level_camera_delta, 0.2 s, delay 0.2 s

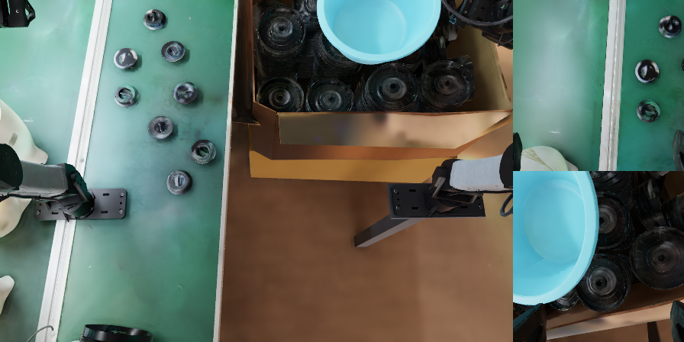R 432 718 526, -9 88 47, 93 25 -28, 81. L -450 616 475, -2 88 48, 100 0 4, 98. Camera 924, 0 96 29, 100 0 0

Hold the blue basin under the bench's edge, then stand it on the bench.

R470590528491537539488
